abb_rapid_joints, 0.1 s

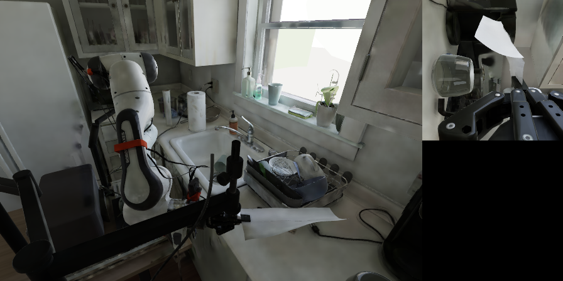R joints -33 -2 -61 -147 114 108 -59, 172 -545 221, 84 -55 -1, 1 -2 100, 2. Camera -110 -852 699, 42 77 -48, 88 -48 0
MoveAbsJ [-33.5,-2.5,-60.7,-146.7,113.6,108.0,-58.9], vmax, fine, tool0;
g_MoveTo 1.9;

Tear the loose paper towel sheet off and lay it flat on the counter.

MoveAbsJ [-35.2,13.0,-60.6,-145.6,118.9,94.7,-59.8], vmax, fine, tool0;
g_MoveTo 0.0;
